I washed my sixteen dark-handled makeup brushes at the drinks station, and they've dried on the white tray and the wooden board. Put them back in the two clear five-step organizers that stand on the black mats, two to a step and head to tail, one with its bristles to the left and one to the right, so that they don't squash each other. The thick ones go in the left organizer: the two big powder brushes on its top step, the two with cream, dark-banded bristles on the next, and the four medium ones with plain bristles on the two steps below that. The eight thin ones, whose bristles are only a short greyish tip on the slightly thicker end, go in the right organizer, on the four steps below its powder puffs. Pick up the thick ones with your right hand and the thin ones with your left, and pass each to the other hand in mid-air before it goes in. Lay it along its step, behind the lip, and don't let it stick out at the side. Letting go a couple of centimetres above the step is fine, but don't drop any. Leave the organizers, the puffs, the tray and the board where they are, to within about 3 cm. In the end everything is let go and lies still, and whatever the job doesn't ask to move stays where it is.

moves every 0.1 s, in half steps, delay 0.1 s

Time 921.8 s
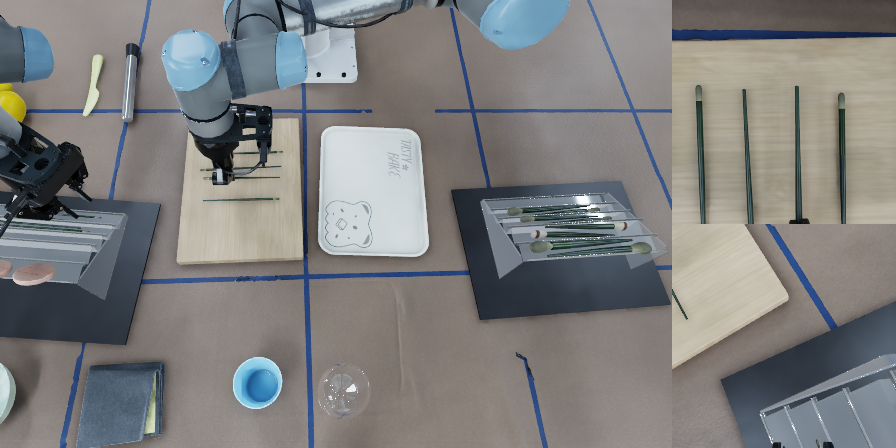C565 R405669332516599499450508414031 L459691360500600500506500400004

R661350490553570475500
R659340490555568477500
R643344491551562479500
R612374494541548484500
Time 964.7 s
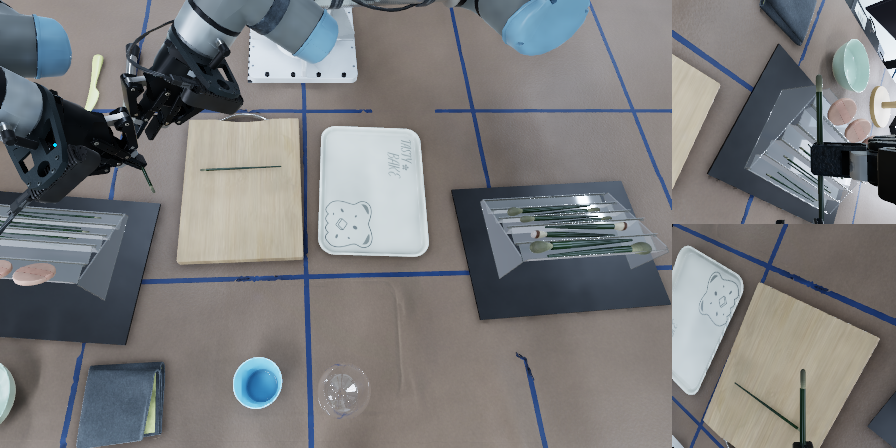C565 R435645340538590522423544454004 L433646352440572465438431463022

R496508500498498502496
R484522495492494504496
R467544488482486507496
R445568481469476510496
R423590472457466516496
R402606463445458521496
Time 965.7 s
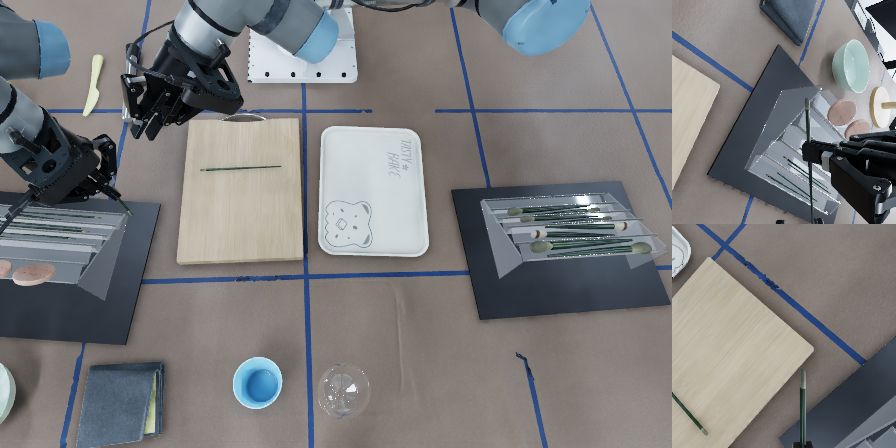C565 R418662333523597499434515426004 L433646352440572465438431463022

R353574443424434544496
R357554445426434548496
R362534449429438549496
R372514454435444549496
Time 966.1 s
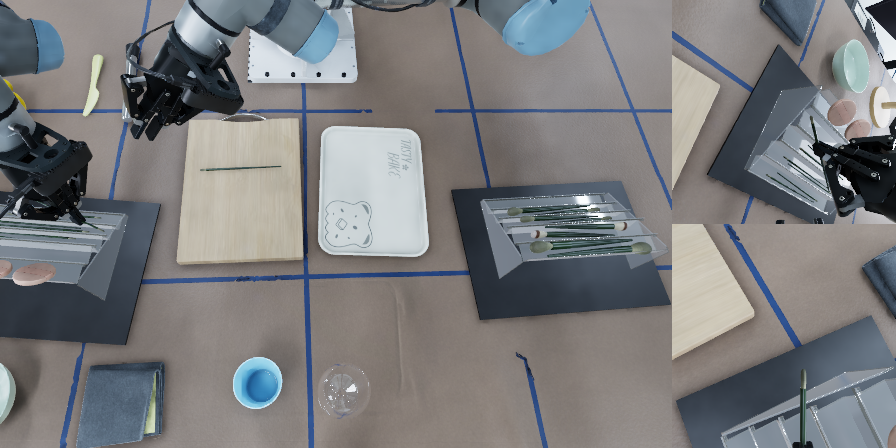C565 R401672325510596473457479412004 L433646352440572465438431463022

R386500462442450547496
R401490469450458544496
R421486478460466536496
R443488485471476527496
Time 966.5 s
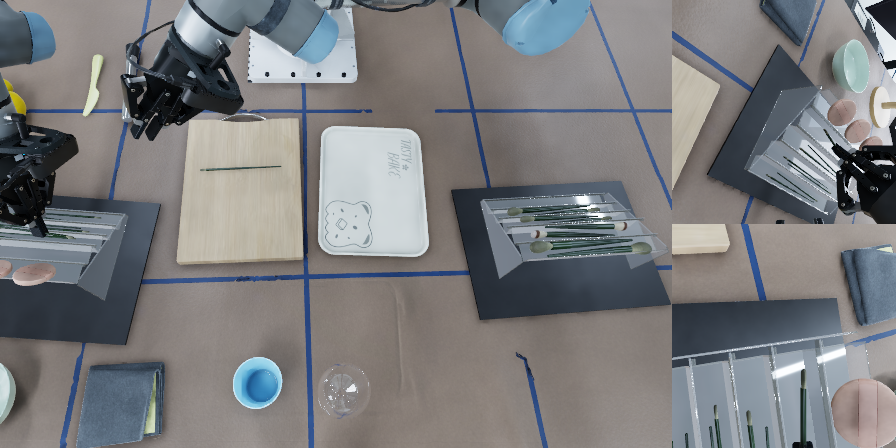C565 R387673320500587450483451414004 L433646352440572465438431463022

R462492492481484517496
R478496497490490509496
R488498499496496506496
R494500502
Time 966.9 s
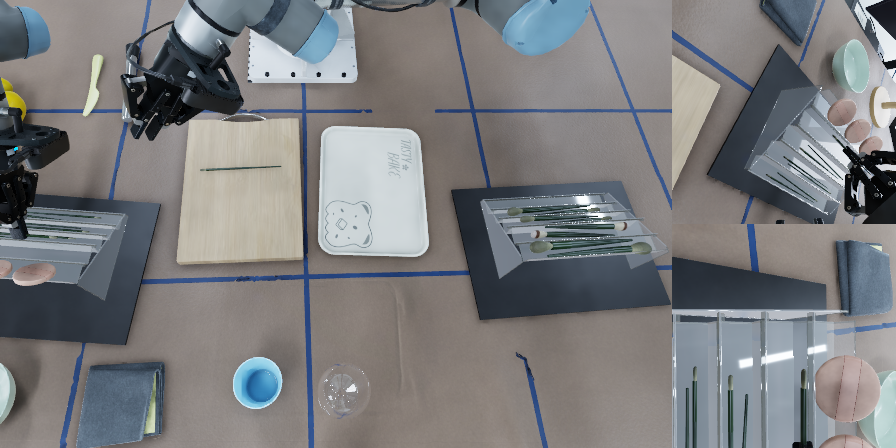C565 R381671318497581442495442419004 L433646352440572465438431463022

hold
R498504502
R498504502
hold
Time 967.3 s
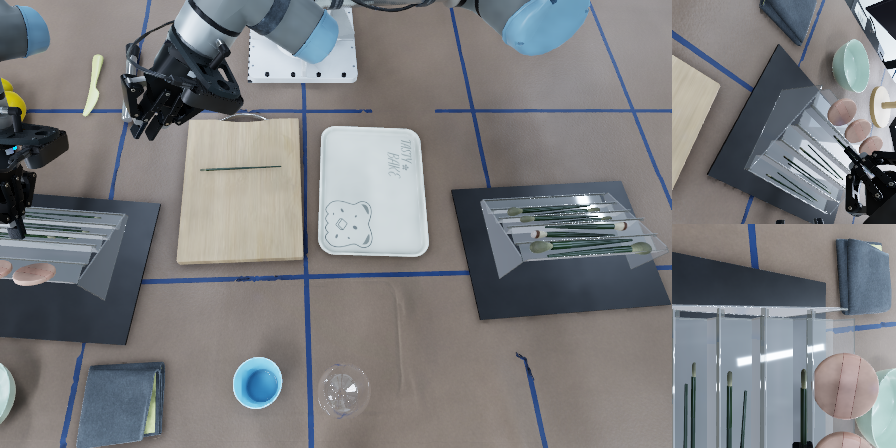C565 R381671319497581442496441419004 L433646352440572465438431463022

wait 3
L500506500502498500500
L502520502510492497500
L508544506520482493500
L515574513535472490500
L523600519545458484500
L535620528555446481500
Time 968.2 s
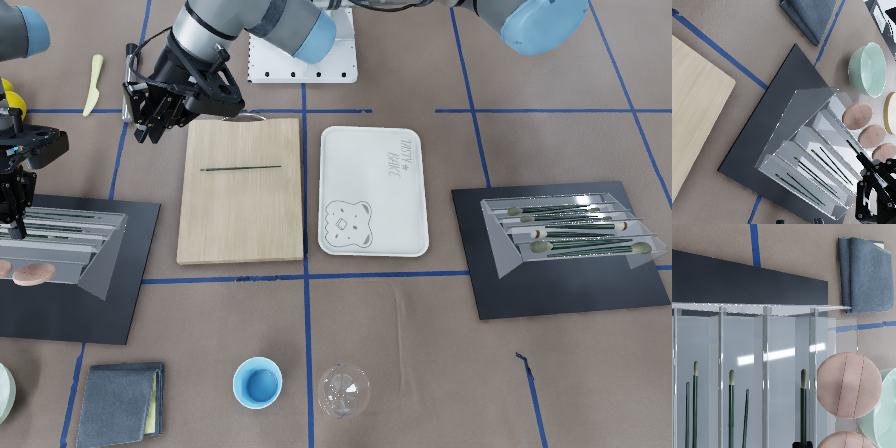C565 R380672319497581442496442419004 L434650353444576467439435454022

L544636534563434475500
L556644541566424471500
L566644547568416467500
L575640554564410463500
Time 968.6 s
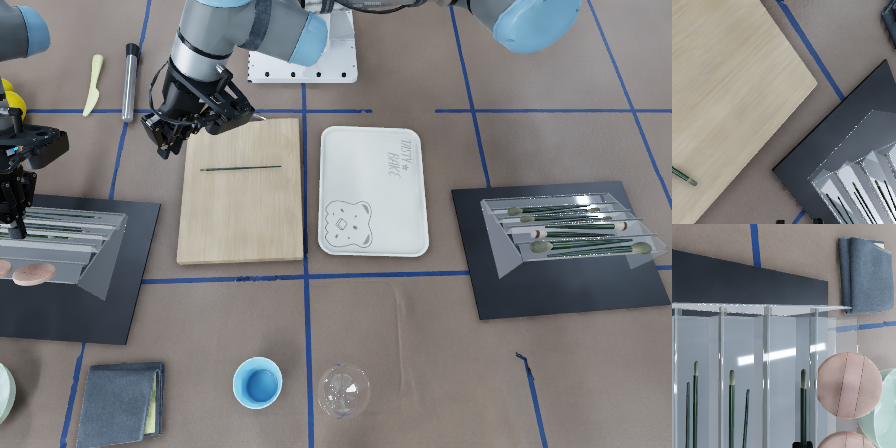C565 R380672319497581442496442419004 L438666356459588475449456426022

L581630556560408461500
L583616558552408459500
L579600556544414460500
L574582552536422462500
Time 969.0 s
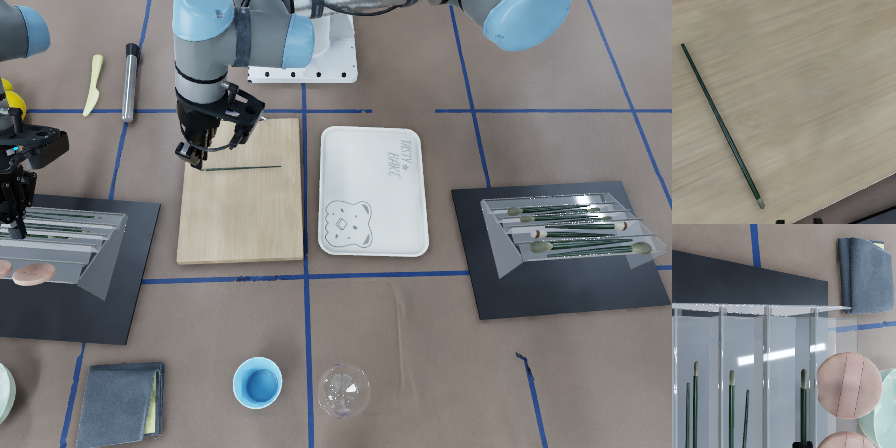C565 R380672319497581442496442419004 L447682363481598488477484404022

L562564545528436467500
L546544534519452475500
L531528524513468485500
L517516513506482490500
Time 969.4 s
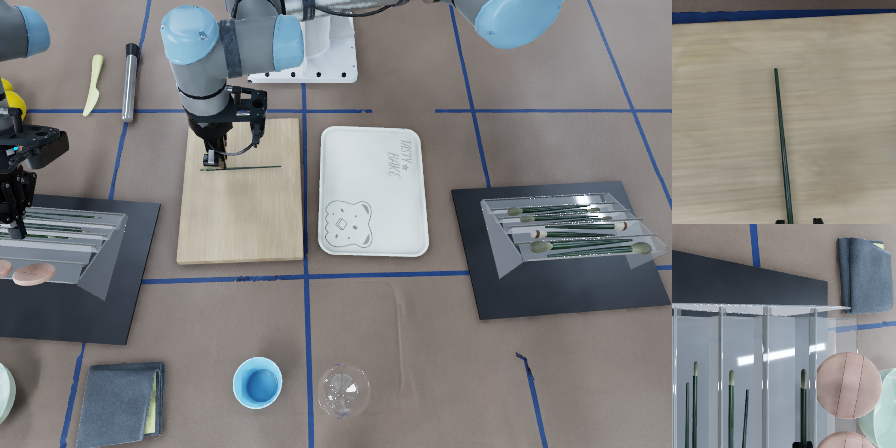C565 R380672319497581442496442419004 L455690368497600498504498400022

L510508506504490496500
L506504504
L504502502
hold
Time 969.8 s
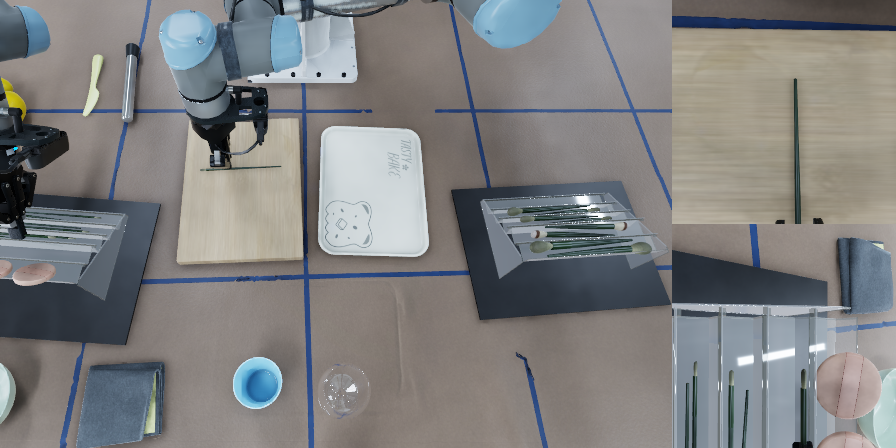C565 R380672319497581442496442419004 L457691370500600500510500401022

hold
hold
hold
hold
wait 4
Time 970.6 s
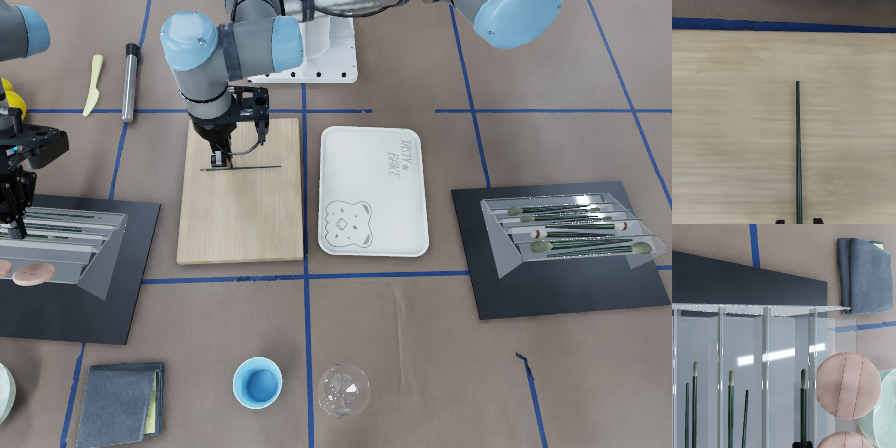C565 R381672319497581442496442419004 L457691370500600500510500401022

hold
R500510498 L498510500500500500493
R500520494 L498520500500500500493
R500520494 L498520500500500500493
R498528492 L498526500
R498530492 L498528502
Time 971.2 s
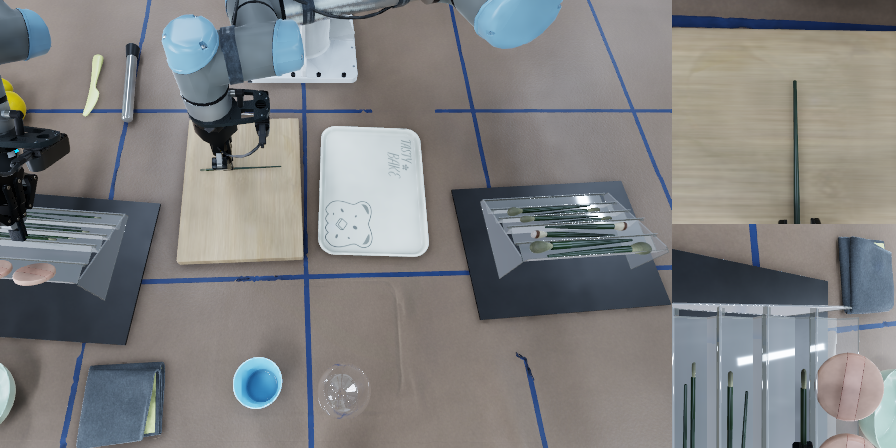C565 R381673318497581442496441419004 L457693369500600500510500401017

R498528494 L496524504
R500524494 L496520504500498500500
R500522496 L496516504
R500516498 L496510504
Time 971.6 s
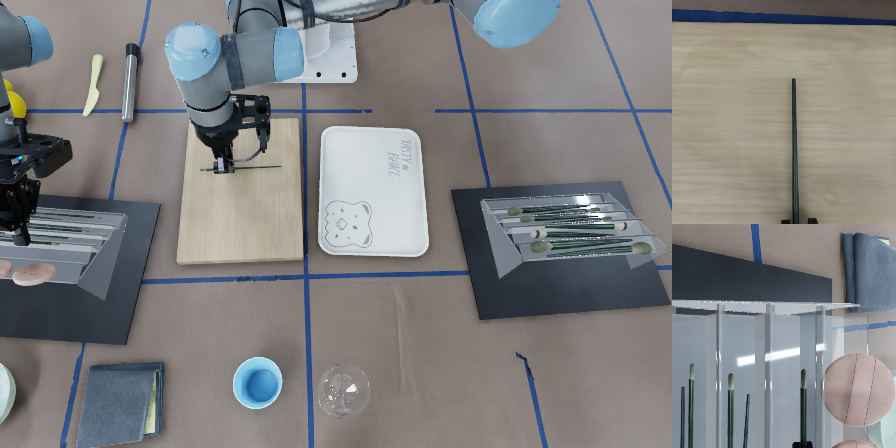C565 R380676317497581442496441419004 L457696369500600500510500401015

R500512498 L496506506
R500508500500500500514 L496504506
R500506500500500500505 L496502506
R500504500500500500505 L498500504500500500485
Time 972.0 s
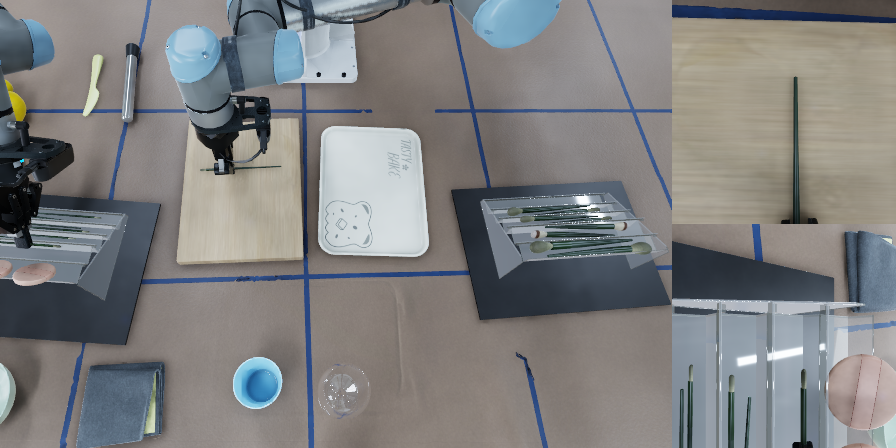C565 R380677317497581441496441419004 L457697369500600500511500401015

R502504502500500500505 L498500504500500500485
R502496504 L500500502500500500485
R500490506
R500484506 L500498500500500500492
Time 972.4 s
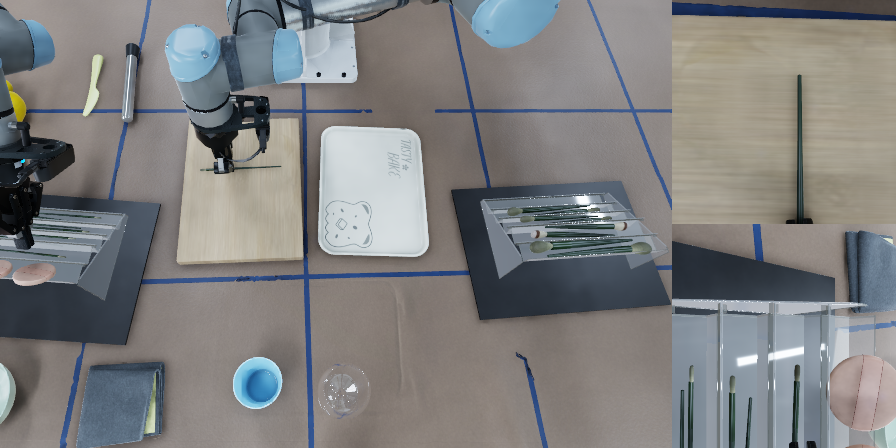C565 R381677317497581441496441419009 L457697370500600500511500401006

R498484506
R498478508 L500488500
R498472508 L500480498
R498464510 L502472498
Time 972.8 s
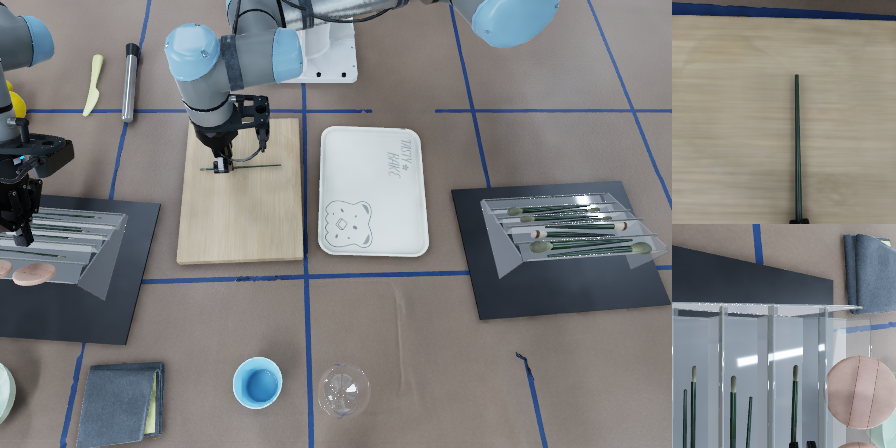C565 R381676318497581441496441419009 L457697370500600500511500401003

R497462512 L502466498
R498466510500500500523 L502470496
R498472508500500500523 L504476496
R498480506500500500523 L504486496
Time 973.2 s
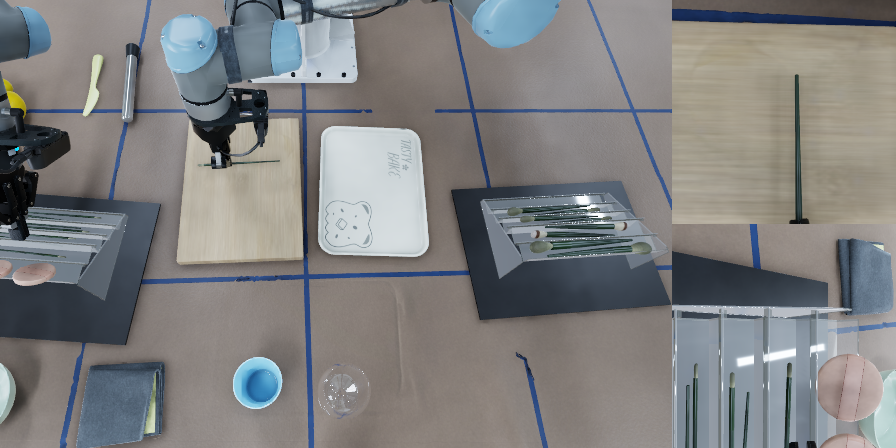C565 R381672319497581441496441419009 L456693370500600500511500401003

R498486504500500500523 L504492496
R498492502500500500514 L504496496
R496494500 L504500496
R496496500 L504500496
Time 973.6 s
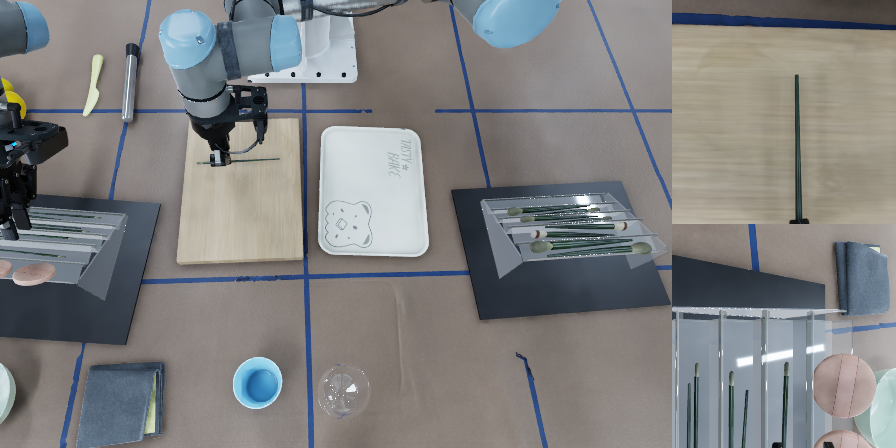C565 R381670319497581441495441419032 L456691370500600500511500401003

R496498500 L504502496
L504502498
hold
hold
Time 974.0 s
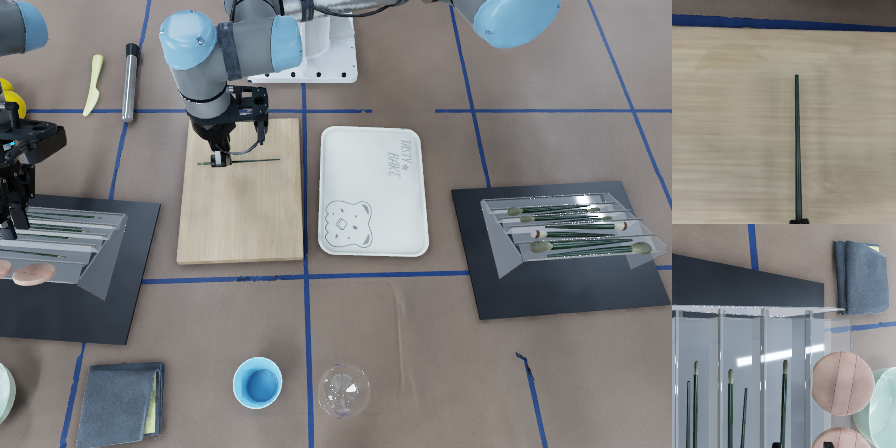C565 R380670319497581441495441419032 L457691370500600500511500401003

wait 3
R504502500502500498500
R514506503506506494500
R530514505515512487500
R548520508525520479500
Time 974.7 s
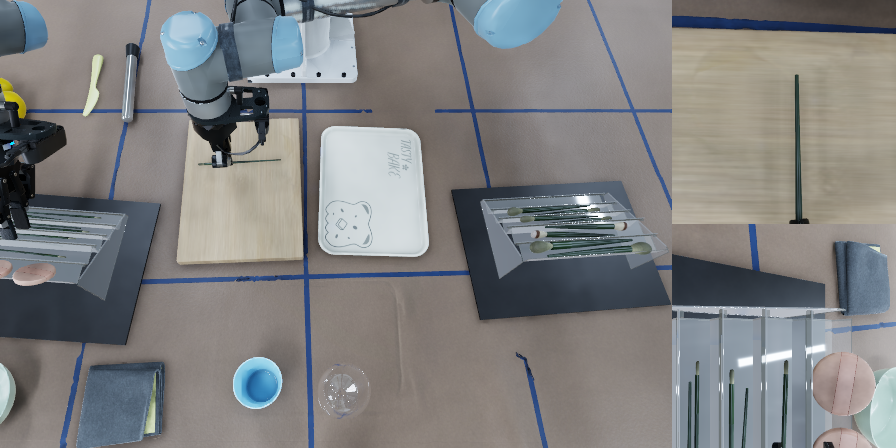C565 R381670320497582442495442419032 L457692370500600500511500401003

R567524513536530470500
R587522520546538462500
R605514527554546457500
R621502532562554453500
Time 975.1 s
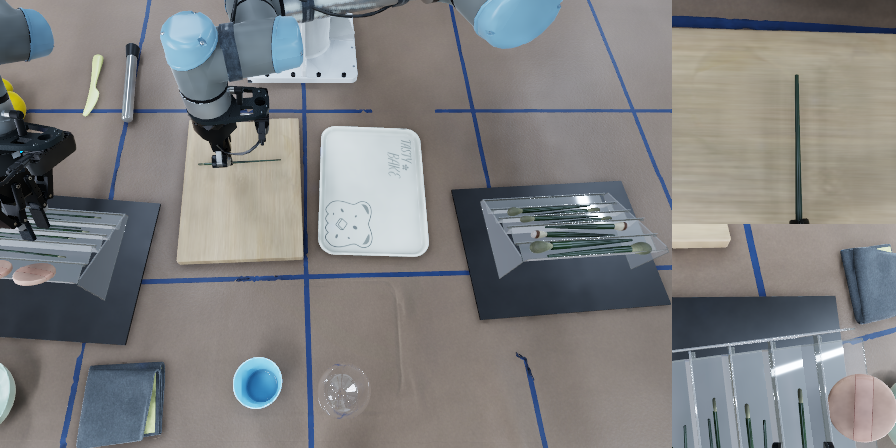C565 R388673321501589454480455413032 L457692370500600500511500401003

R634484537568560453500
R644464541572564454500
R650442544576566456500
R652420544576566458500
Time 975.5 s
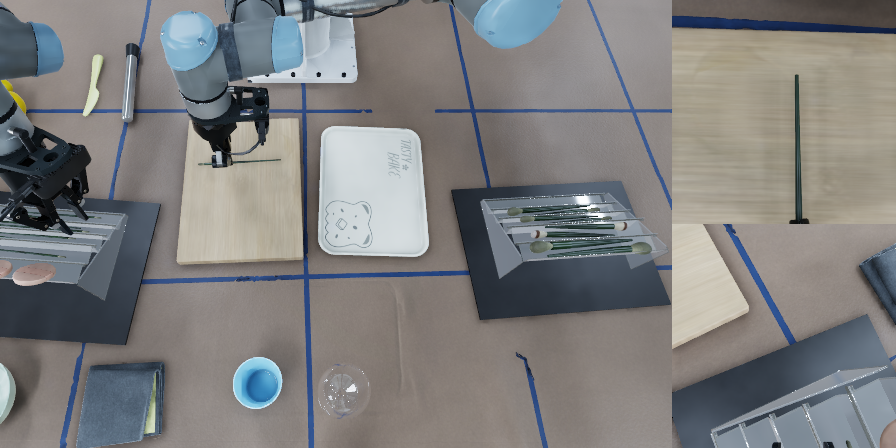C565 R404672326512597478453486413032 L457692370500600500511500401003

R650402542576566462500
R642390539574562466500
R630386535570556471500
R615390528561548477500
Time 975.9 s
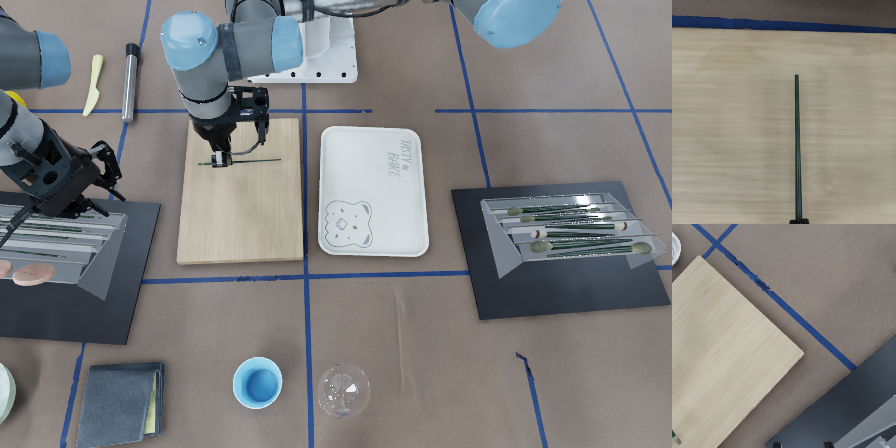C565 R421662331526597504432521430032 L457692370500600500511500401003

R595402523551538483500
R569424515537528488500
R546448508524518491500
R526470503514510495500
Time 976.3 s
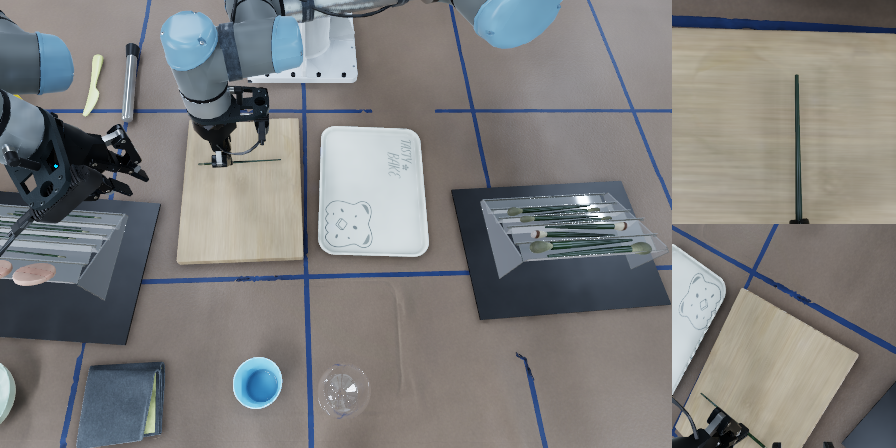C565 R433650334536591520424541450032 L457692370500600500511500401003

R514484501506506498500
R506492500
R504496500
hold
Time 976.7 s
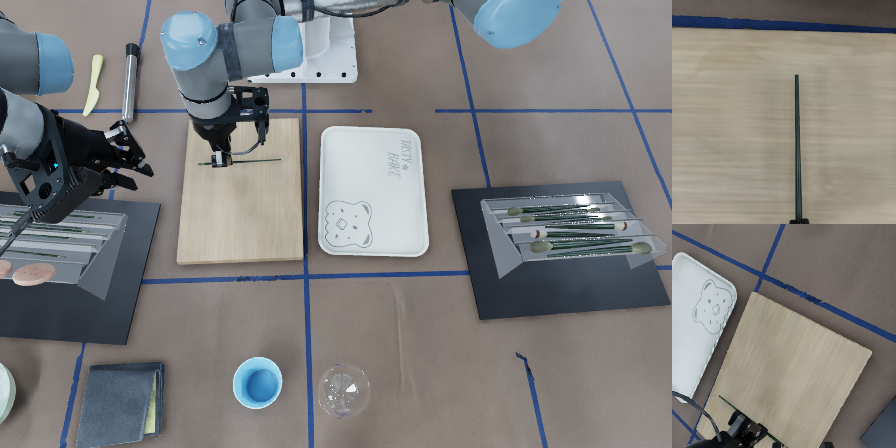C565 R435647334538590523423544454032 L457692370500600500511500401003

hold
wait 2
L496498496500504502497
L489490489496512506497
L473480477491526512497
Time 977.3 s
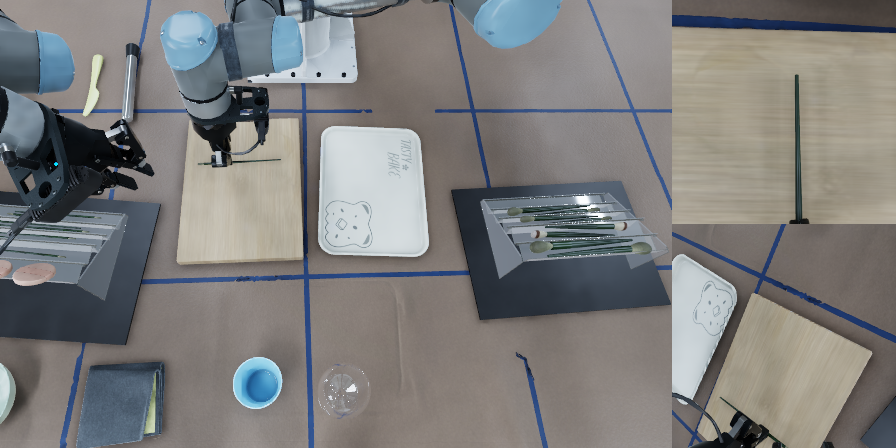C565 R436647334538590522422544454032 L457691370500600500511500401003

L458466462485540519497
L445452447477556527497
L431434436466570532497
L423418428458580538497
